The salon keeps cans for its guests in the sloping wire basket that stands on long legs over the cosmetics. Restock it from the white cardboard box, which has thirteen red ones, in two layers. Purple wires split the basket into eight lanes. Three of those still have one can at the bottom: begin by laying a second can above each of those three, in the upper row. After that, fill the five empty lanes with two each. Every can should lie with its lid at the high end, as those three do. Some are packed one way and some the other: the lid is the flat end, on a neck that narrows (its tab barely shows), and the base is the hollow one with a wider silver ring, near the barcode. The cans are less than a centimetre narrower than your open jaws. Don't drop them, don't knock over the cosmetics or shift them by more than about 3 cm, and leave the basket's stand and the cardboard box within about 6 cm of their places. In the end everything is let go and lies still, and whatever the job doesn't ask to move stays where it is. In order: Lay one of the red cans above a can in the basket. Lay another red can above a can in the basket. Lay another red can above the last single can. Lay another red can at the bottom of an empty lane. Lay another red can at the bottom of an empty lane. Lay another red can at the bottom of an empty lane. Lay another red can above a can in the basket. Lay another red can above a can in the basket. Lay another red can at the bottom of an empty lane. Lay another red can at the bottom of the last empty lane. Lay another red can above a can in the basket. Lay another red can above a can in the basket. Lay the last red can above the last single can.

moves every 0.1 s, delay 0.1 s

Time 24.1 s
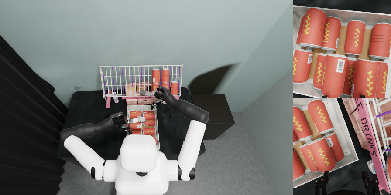C557 R509780413485597521532484593072e567690340 L463796367517597518517515403072e380720324

R493522485494491494500 L508500491497504506500
R496519489495493494500 L506500493497503505500
R496521487494491494500 L508502488494503505500e521478516
R493522485494490494500e486514507 L509501490496504505500
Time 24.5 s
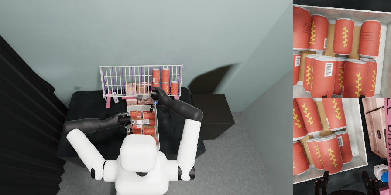C557 R505788407491599510514491599072e559692342 L468797360509599508510507401072e388709332

R498515491497495496500e496513505 L505500497499502503500
R496513492497497498500 L504501496498501503500e514484508
R498512492497496497500 L504501495497502503500e517481508
R498513491496496497500 L504500497498503503500
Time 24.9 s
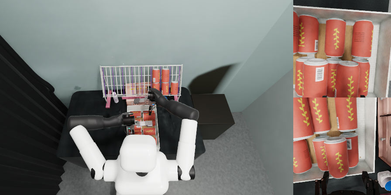C557 R503792404495600506505494600072e555695344 L470797357505600504506504400072e395704336

R499511493497497497500 L503501496498501503500
R500510494498497497500 L503501496
R500510494498497497500e498511503 L504501497499501502500e515480504
R500510494497497498500e499512503 L504501496498502502500e518475503
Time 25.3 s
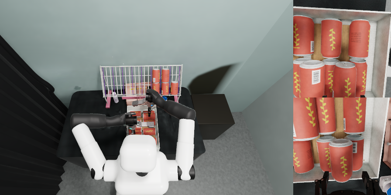C557 R502795402499600504499496600072e552697345 L472798354502600500505500400072e399700338

R497510493497498499500 L500500500500502503500
R501507496
R501505496 Le507488500
R503504497 Le506489499
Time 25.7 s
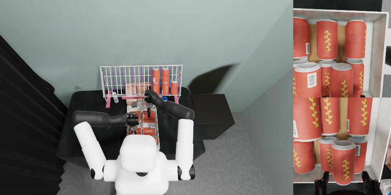C557 R500796401499600502497498600072e551699346 L472798354500600499504499400072e403695339

R503504497 L499499503
R503504498
R503504498
R502503498
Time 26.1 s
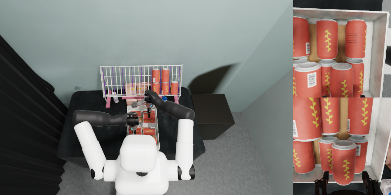C557 R501797401499600501497499600072e551699346 L472798354500600500503500400072e404693339

R501502499
hold
hold
hold
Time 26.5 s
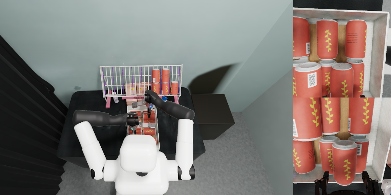C557 R501797401500600501498499600072e551700346 L472798355500600500503500400072e405694339

hold
R500511500 L500510501
R499522499 L501521502
R500530499 L500529500e514505508
R500532500 L500531499e516503509
R500524500 L498523501
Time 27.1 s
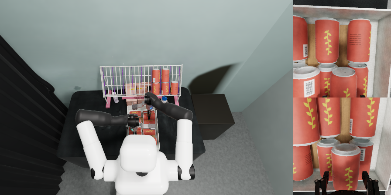C557 R501808400500600501498499600072e550705347 L472808356500600501503501400072e408696341

R500515500e501517502 L499515499
R500506501500500500479e502512501 L500508498499501500478
R499503499499501501479 L500504499499501500478e508493501
R500500501500501500486 L501502500500500500486e507492500
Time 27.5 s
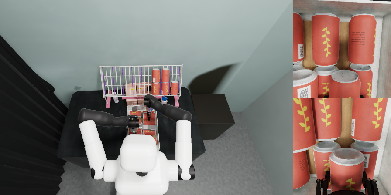C557 R501812400500600501497499600063e550709348 L472811355500600499503499400063e410697343

R500501500499500500489 L500501501500500500489
R500492500499500500489 L500492501500500499489
R500483500500500500489 L500484501500500499489
R503471505503497498490 L500476505504497497490
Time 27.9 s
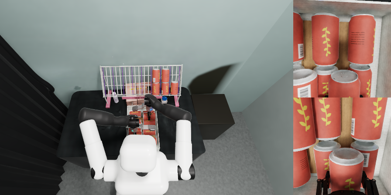C557 R501810400501600500497500600063e550707347 L472809355500600499503499400063e410694341

R506464512505493496490 L500472508508493494490
R513461518507489493490 L495472512510490492490e472486479
R517461520509488491490 L492474515511488490490e469488476
R517464519509488491490e505478494 L490478517511489491490
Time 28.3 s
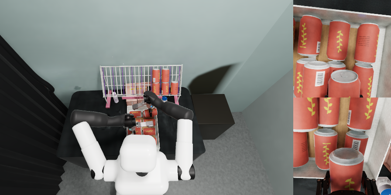C557 R506796405510599508484493598063e550699346 L470799361510599513518511402063e401690335

R517467518507488492490e507482494 L490482515509490492490
R514472514505491495490 L492486513507492493490
R516472516507491495490 L491487515507492493490
R518471517507490494490 L490487518507491492490
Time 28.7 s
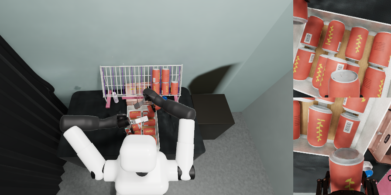C557 R512786410517597518469488594063e552692344 L467793366517595525530519407063e391689328

R518471517506491494490 L490488518507491493490
R519471517507490494490 L491488520508491493490
R520471518507489493490 L493488522507491492490e482515487
R519472517506490494490 L493489522507491493490e484516489
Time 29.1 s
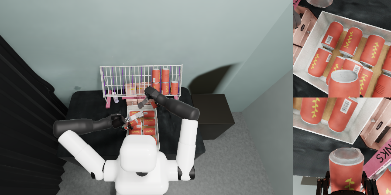C557 R521774417524592530452484586063e555685340 L463788375523590538546524415063e383693322

R518471517507490495490e516491493 L493489524506490493490
R519470517507489494490e520492492 L495488527506489492490
R515474514505490496490 L495488527506489493490
R517472518506488495490 L495483530506487493490
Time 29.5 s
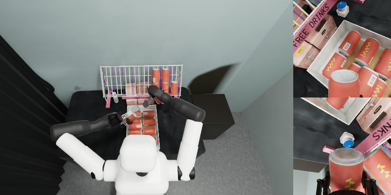C557 R528764423526588541438483576063e561681337 L460784386525584549561526425063e380696320

R522468523508485494490 L495476536507485492490
R525465525509484493490 L495471540507484491490
R525466525508484493490e528500490 L496472539507483491490
R524468525508484494490e530506492 L497473540507483492490
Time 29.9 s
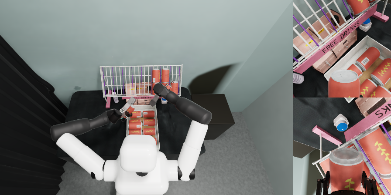C557 R538752432524579556419485556063e567678333 L458775400521577561580522444063e380697321

R522470525507484495490 L498473539506483492490e507506512
R522470525507483494490 L498473538506483491490e508507513
R523468526508484494490e522506492 L499474537507483491490
R524470525508485494490e523511493 L499475535507483492490
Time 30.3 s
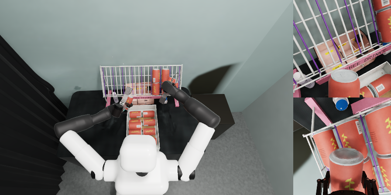C557 R547741442516572568406490532063e576679329 L456765415512570571594515469063e384698326

R520473524508484496490 L499476534506484491490
R519476522507484495490 L499478531506484491490
R520476520507485494490 L499479529506484492490
R517478517507487495490e512508496 L501483523505487494490e512511514
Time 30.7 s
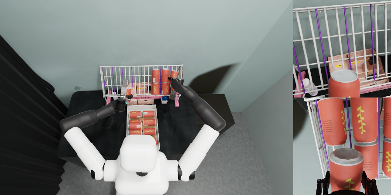C557 R554733451503564577400497506063e582682327 L456757428502563577600505493063e390699332

R515482513506489496490e511510498 L500485520504489495490e510513512
R508490507503495499490 L502492511502494496490
R503494503 L502496504
R500495501 L501498501
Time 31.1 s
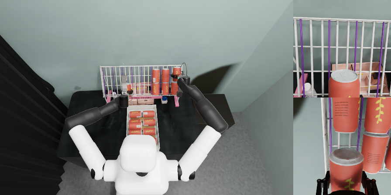C557 R558729454498561579400501497063e585684326 L456754433497561579600501503063e394702335

R500495501 L500497501
R499495501 L501497501
R499495501 L501497501
R500496501 L500498501
R500497501
R500498501
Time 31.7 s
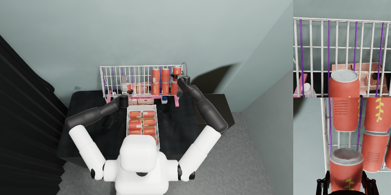C557 R558729454498560580400500497063e585684326 L456753433497561579600500503063e394702335

hold
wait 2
R499511506
R499522511500501501490
R500532516
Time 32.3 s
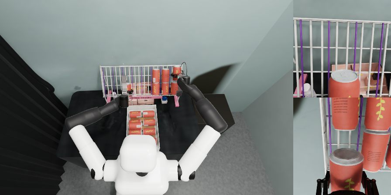C557 R557732456498560580400499498063e584686328 L456753433497561580600500503063e394702335

R500534519
R501525515
R501520511
R501516512e492515511 Le498507500
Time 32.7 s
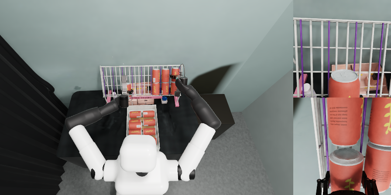C557 R557740462498560580400499498063e580690333 L456753433497561580600500503063e394702335

R501514509499500500514e495513508 Le497508500
R500509504499500501510
R500504501500500500508
R500507499
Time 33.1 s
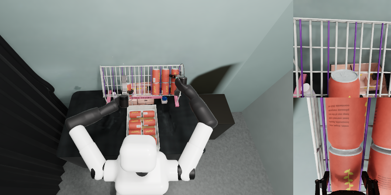C557 R557743465498559580400498498071e579693335 L456753433498561580600500503063e394704336

R501500490 L498507509
R501493481 L497514519500500501490
R500494477498502501500 L497524523
R497500477496504502500 L498528523500500502490
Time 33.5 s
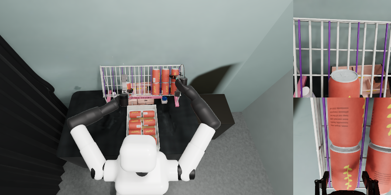C557 R557740460499560580400498500072e582691332 L455758439497560580600501503063e396706337

R496504484497502502500 L499521515
R496508484496504503500 L500516510e506513506
R496513478494507504500 L500514511e505513505
R491515475493508504500 L501513507499500499514
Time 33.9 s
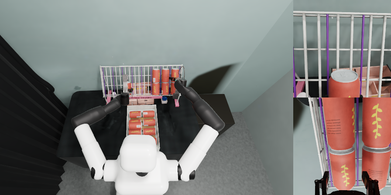C557 R555742453502564577401494508072e585690329 L454765445496560580600502503063e399709340

R491517476493509505500 L502507503499500500510
R489520476493509506500 L502503501500501500508
R490522476492510506500 L502504499
R489525476491510506500 L502498489
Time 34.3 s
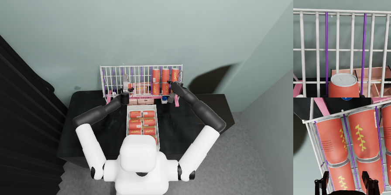C557 R552746445506570571403487522072e586690329 L455765447496559581600502503071e399710340

R488526476491510506500 L503492480
R486527476491510505500 L505492476496507503500
R486527476491510505500 L506496474493514506500
R485528477491511506500e496510507 L505502473492517507500
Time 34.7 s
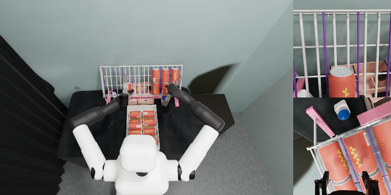C557 R547755436510579561410481539072e585691330 L455762439500562578600505496071e396708338

R486528477491511506500e495510507 L505506472492517508500
R485529477490511506500 L504509470491516508500
R486529478490511506500 L506510470491516508500
R486529480490511506500 L506512470492517508500e489502490
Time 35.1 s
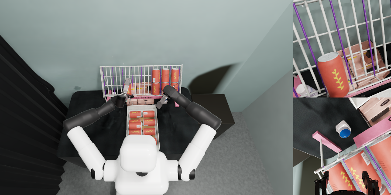C557 R541764427512586549421478557072e583694333 L457764428510571569595515471071e390704333

R487529480490512506500 L506514469492517507500e490503491
R486529481491512506500 L506517468491516506500
R486529482491512506500e487503508 L506517468491517507500
R486529483490512505500e484502509 L506516468492517508500
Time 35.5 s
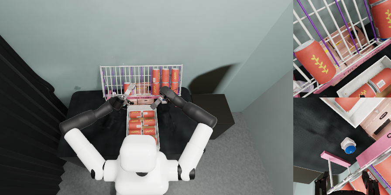C557 R533776419509594534437479575072e578698337 L459770415518581556580520444071e386703329

R488528486490512504500 L506517469492517508500
R485529488490512505500 L507518469491517508500
R483530489490512505500 L507518469491516508500
R481529491491512505500 L508518469492517507500
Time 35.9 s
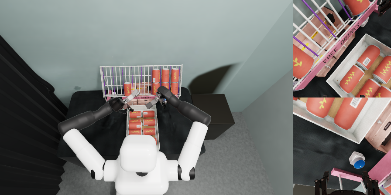C557 R527785415506598520453485587072e571701341 L461776403520589542562521424071e386701329

R481528493491512504500e475511511 L509519469492517507500e509483503
R480527494491512504500e472510510 L508521470491517508500e515479507
R481526497492512503500 L508519473492517509500
R479526495493512502500 L509521475491516510500
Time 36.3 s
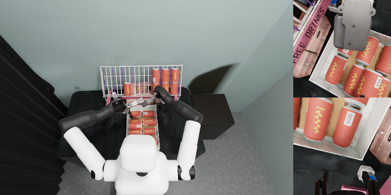C557 R518794414501600508471493595072e562706345 L464783391518595526538517409071e391695331

R476525494494511502500 L511522476491516510500
R475523493496510502500 L511520480491514509500
R479520493497508501500 L510517484492511507500e531486514
R483516494497506500500e481507502 L508514489494509506500e529487511
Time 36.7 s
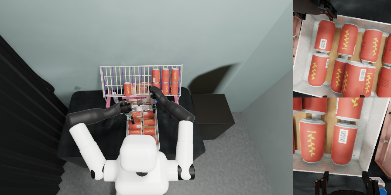C557 R508802413499600503486497599072e553712348 L469791383510599511518509402071e400691336

R491510496498503500500e487502501 L503508494497505504500
R496509498500502499500 L503508495497503503500
R494509498500503499500 L504509493496504504500
R492510496499503499500 L505509493496505504500
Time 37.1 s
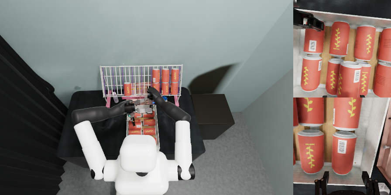C557 R504805413499600502491498600072e548714348 L470793381505600506511506401071e408688338

R493509496 L504508494497504502500
R494507497499502500500 L503507495497503502500
R494507496499503500500 L503507494497503502500
R494508496 L503507494497503502500
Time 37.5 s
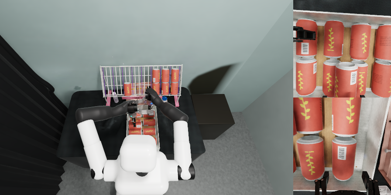C557 R502806412500600501494499600072e545715348 L471795379502600503506503400071e412688340

R495508496499502500500 L503508494497503502500
R497506497 L502506496498502502500
R500504498 L501504496
R501504498 L500503497
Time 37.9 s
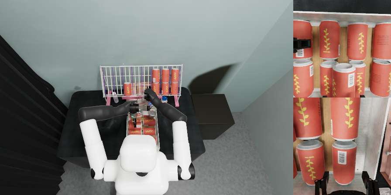C557 R500808412500600501497499600072e544717348 L472796378500600501503501400071e415688341

R501504497 L500503498
R501504497 L500503498
R501504498 L500503497
R501503498 L499502498
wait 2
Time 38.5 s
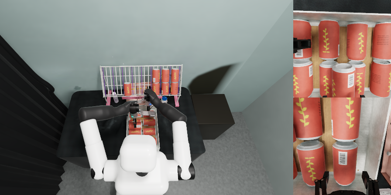C557 R500808411500600501497499600072e544717348 L472797378500600500503500400071e415689341

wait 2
R500511500 L500512499
R500522501 L500523499
R500530500 L500531498
R500532500 L500532499
R500525499 L500525499
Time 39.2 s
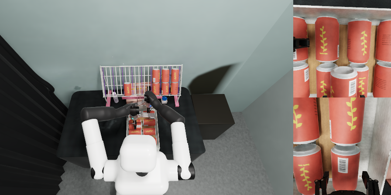C557 R500819411499600500497500600072e541723348 L472808377500600500503500400071e416695344

R500516499 L501516500e498515504
R500507501500500499479 L501507502500500499479e497510502
R500503501500500499479 L502503500500500499479
R499500501500500500486 L501500501500500499486
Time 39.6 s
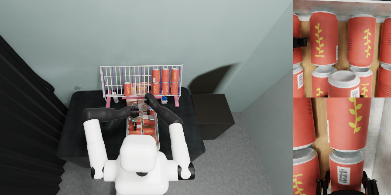C557 R500823411500600500497500600063e539727347 L471812377500600500502500400063e416699345

R499500500500500500489 L501500501500500500488
R499491500500500500489 L501491501500500500488
R499482500500500500489 L501482501500500500488
R498465502502496500490 L496472504505505501490
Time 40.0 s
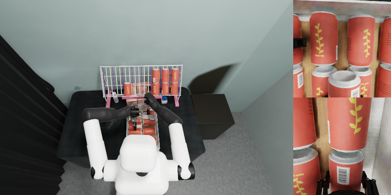C557 R500821411500600500497500600063e540724348 L471810377499600499502499400063e415696344

R497452504503492500490 L492467507510511502490
R496449506504487499490 L482469509512515503490
R496453508506484499490 L474472510513515503490
R499463506506484498490 L469476509511513503490e469485477
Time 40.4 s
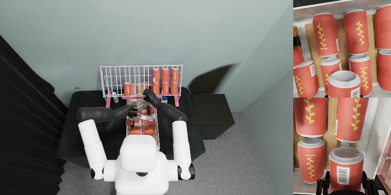C557 R498803412501600505480496598063e544713348 L465799380497599515483514402063e409688339

R501469505506485498490 L469479510510513502490e467492477
R501478504505489498490 L478485507507509501490
R501480504505490497490 L478485509507509502490
R500479503506488496490 L474483513508512502490
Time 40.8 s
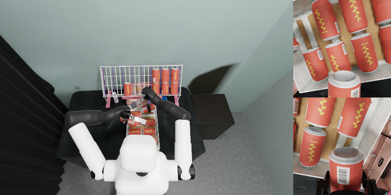C557 R499794413504599511462491592063e548705347 L454792384498596527466525409063e398684331

R499481502506489497490 L474484512507510502490e472504480
R499482502507489496490 L475484513507510503490e471509481
R499481501508488495490 L477483515507511502490
R497482501507490496490 L480484514506509502490
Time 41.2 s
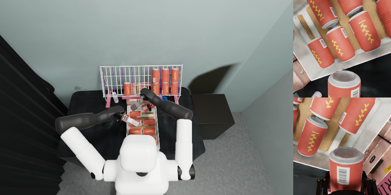C557 R498788413507597521446486583063e549698346 L443786390499593537450532419063e389685323

R496479502508489495490 L478480518508511504490e479507481
R495475503510486493490e496474492 L474475522510515506490e475512478
R491472504511484492490e493473491 L475474525509514506490
R489472506512484492490 L476473527509513508490
